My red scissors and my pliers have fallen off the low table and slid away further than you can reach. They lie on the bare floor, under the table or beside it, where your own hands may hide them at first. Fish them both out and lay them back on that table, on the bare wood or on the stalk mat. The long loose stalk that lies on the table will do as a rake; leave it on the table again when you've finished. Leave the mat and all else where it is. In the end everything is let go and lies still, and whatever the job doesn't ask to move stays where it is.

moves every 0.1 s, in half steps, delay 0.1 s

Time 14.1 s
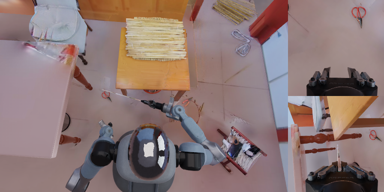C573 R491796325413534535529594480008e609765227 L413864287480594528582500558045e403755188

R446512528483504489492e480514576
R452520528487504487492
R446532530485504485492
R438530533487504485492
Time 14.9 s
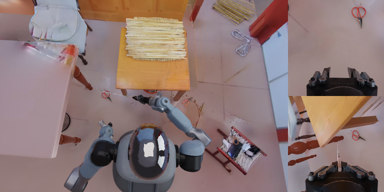C573 R474806335423556531544581461008e594773247 L413864287480594528582500558045e401754189

R463528519495504488492
R463530519497504488492
R458542525497506484492
R444544523497504484492
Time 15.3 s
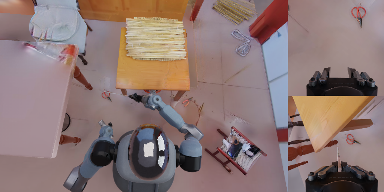C573 R463813340432566532551574456008e582776256 L413864287480594528582500557045e400754189

R465534517497504490492
R467536515497502490492
R462548521499504486492e458490547
R449548520499504486492e452486554
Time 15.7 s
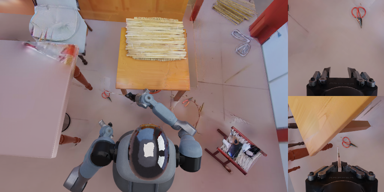C573 R455821344439572533556569454008e571777263 L413864287480594528582500557045e400754189

R467536515499502488492
R475530512499502490492
R477532514501502490492
R477530510501500492492e479484536
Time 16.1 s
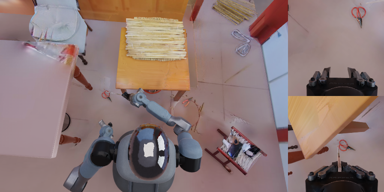C573 R448828347445577534560564453008e564775270 L413864287480594528582500557045e400754189

R481524508500500494492e489480537
R489518511502502494492
R487514507
R488512505500500496492e492486523
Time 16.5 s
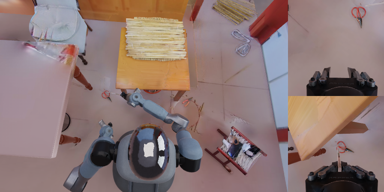C573 R444832348449579534563562453008e560772275 L413864287480594528582500557045e400754189

R491512507e494482531
R489508511502500496492
R490512505
R492508503
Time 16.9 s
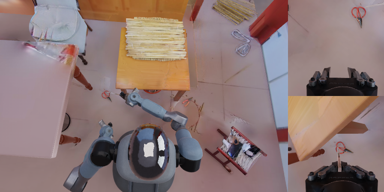C573 R442834349450580534564560453008e558770279 L413864287480594528582500557045e400754189

R498504504e501490516
Re503490516
R502500506
R502502502
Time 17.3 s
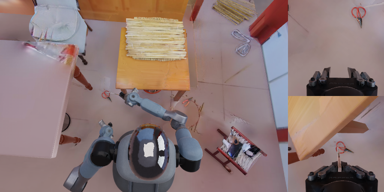C573 R441835349451580534564560453008e558769281 L413864287480594528582500557045e400754189

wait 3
R500508500
R498512500
R496516496
R492514495
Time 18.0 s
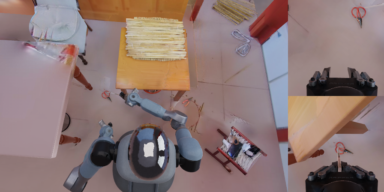C573 R442836350451580535564560452008e558769281 L413864287480594528582500557045e400754189

R492514495e499490514
R494514494e501488518
R498514500
R500512500
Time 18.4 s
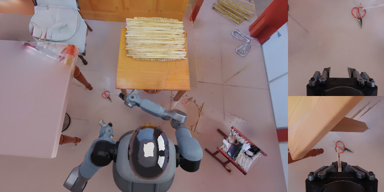C573 R440839349451580535564560453008e558768282 L413864287480594528582500557045e400754189

R498510498
R496512496
R496514496e499492510
R498514496e499490512
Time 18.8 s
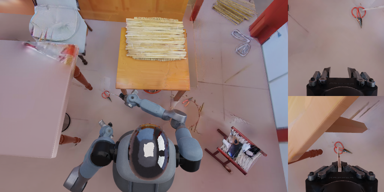C573 R440842349451580535564560452008e557768282 L413864287480594528582500557045e400754189

R500512502
R502514502
R500514500
R496514496
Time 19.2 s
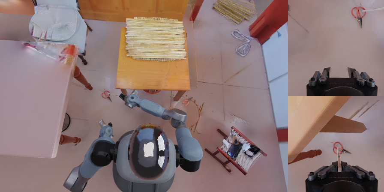C573 R441844349451580535564560452008e557767283 L413864287480594528582500557045e400754189

R496512496
R500500500
R500500500
hold
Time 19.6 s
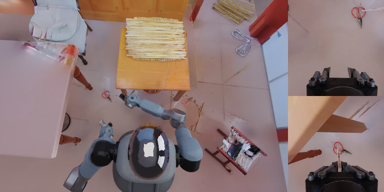C573 R440845349451580535564560453008e557767283 L413864287480594528582500557045e400754189

hold
hold
R512498495498500498492
R523492492496500494492
R533488491495500492492
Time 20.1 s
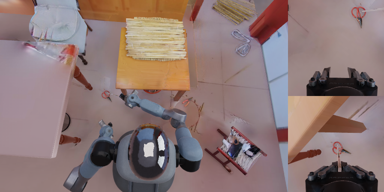C573 R441844349451580534565559452008e558767284 L413864287480594528582500557045e400754189

R535486491495498492492
R535488485496498494492
R532488479496500494492
R528490472496500494492
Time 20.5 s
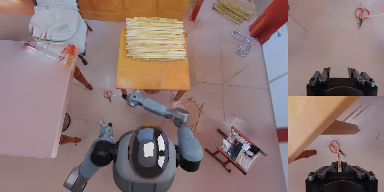C573 R448841347455584531568555451008e563765285 L413864287480594528582500557045e400754189

R524490468496498494492e525488508
R523490466496498494492e525488510
R523490466497496492492
R531492457498496494492
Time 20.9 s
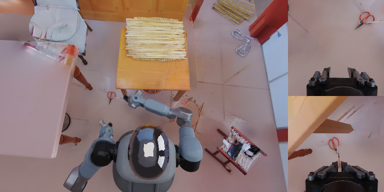C573 R452839342457586529569552450008e567764286 L413864287480594528582500557045e400754189

R538494453496496496492
R544496446496496496492
R544496442498494496492
R545496440498494496492
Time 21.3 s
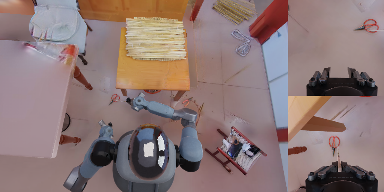C573 R460837333460588526573548451008e576763283 L413864287480594528582500557045e400754189

R545496440496494496492
R547496438496494496492
R549498438498494496492
R551500438498492498492
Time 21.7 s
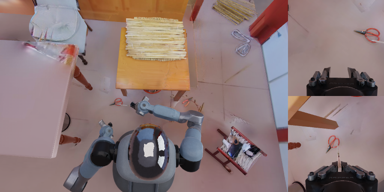C573 R470836323461589524575546453008e586762279 L413864287480594528582500557045e400754189

R551500436498492498492
R531500457e530504470
R529500456496496498492e530504468
R542500447496494498492
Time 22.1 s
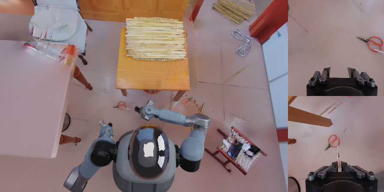C573 R478835314461589522578545456008e595761274 L413864287480594528582500557045e400754189

R533502459
R533502455
R544502444498494498492
R531502457
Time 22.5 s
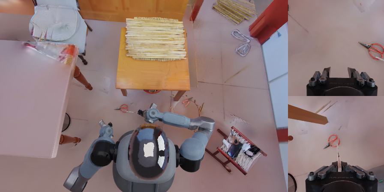C573 R486835306461590521579544458008e602759269 L413864287480594528582500557045e400754189

R527500462
R533502457498496498492
R533502455
R518502471e516498477
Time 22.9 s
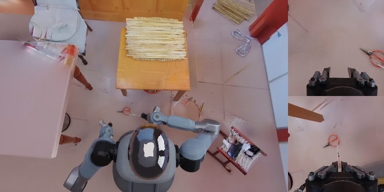C573 R492835300461590520580544459008e608756264 L413864287480594528582500557045e400754189

R516502473498496500492e514498479
R518502473
R518502474
R514502477498498498492
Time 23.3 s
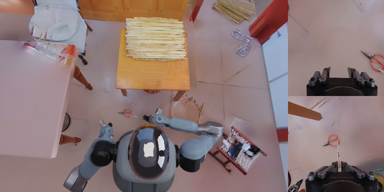C573 R495835296461590519581544461008e612755261 L413864287480594528582500557045e400754189

R512502479
R513502481
R513502481498498498493
R513502481
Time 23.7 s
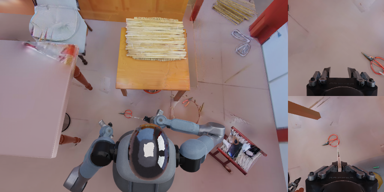C573 R497835294461590518581543461008e614754259 L413864287480594528582500557045e400754189

R511504483
R507504487
R503504490
R503504492
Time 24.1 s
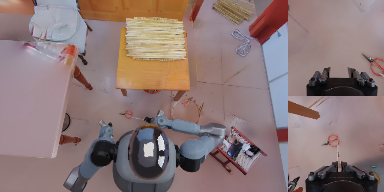C573 R499835293461590518582543461008e615753258 L413864287480594528582500557045e400754189

R503504492
R503504492
R503504492
R503504492
R503504492
R503504492
R502502494
R502502496
R502502496
R500502496
R496480500
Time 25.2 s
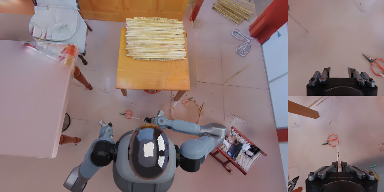C573 R499835292461590518582543461008e615753258 L413864287480594528582500557045e400754189

R492458507
R495444518502512502492
R496438528508526503493
R508450523508532501493
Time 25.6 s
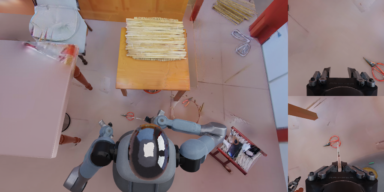C573 R500829292464591519580540456008e615752259 L413864287480594528582500557045e400754189

R516460519506534502493
R530466520506536500493
R542466519506536500493e507508463
R551468516506532498493e514504453
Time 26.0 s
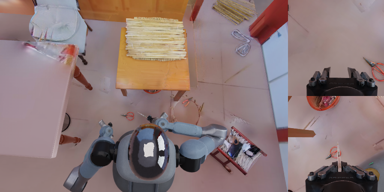C573 R507823295473592530567540438008e616753255 L413864287480594528582500557045e400754189

R559470513504532498492
R543474515504522500493
R545478516504520500492
R558480518504524500493e520492446
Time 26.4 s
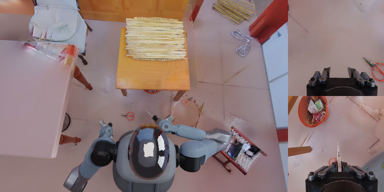C573 R519819295482592534555539426008e620752247 L413864287480594528582500557045e400754189

R564480517504524500492e519492436
R565484515502524500493
R568484521502524500493
R568484525504524500492e520478450
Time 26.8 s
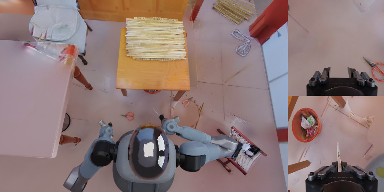C573 R533818296489593536543537418008e625748237 L413864287480594528582500557045e400754189

R542486521506516500493e505498456
R541492517504516500492
R556492522504520502492
R572490528506524500493e514474451
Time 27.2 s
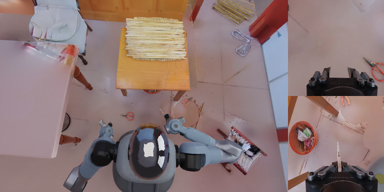C573 R542818298494593537534536413008e627744231 L413864287480594528582500557045e400754189

R548492522504516500492e498498454
R546496520504516502492
R558498527504522502492
R577500532506526498493e498492454
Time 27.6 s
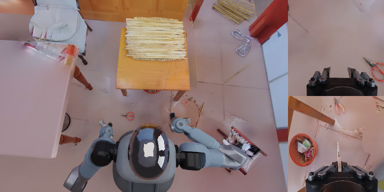C573 R554818300499593537520537409008e629740221 L413864287480594528582500557045e400754189

R548496526506516500492e486514455
R544500523504516502492
R561502531506524502492
R571502535508526499492e478518456
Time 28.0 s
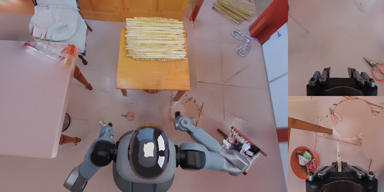C573 R565819303504592538508538408008e628740214 L413864287480594528582500557045e400754189

R571504535506528500492e466538449
R569508535506530502492
R563504535508526501493
R561506535508526501493e455548465
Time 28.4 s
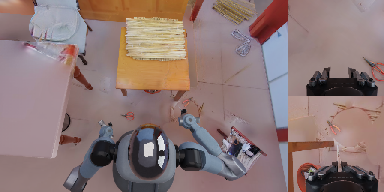C573 R577821308510592539493540409008e625743207 L413864287480594528582500557045e400754189

R567510541510530501492e437566467
R555508532508526501492
R557508536508526501492
R562508545510532501492e435564495
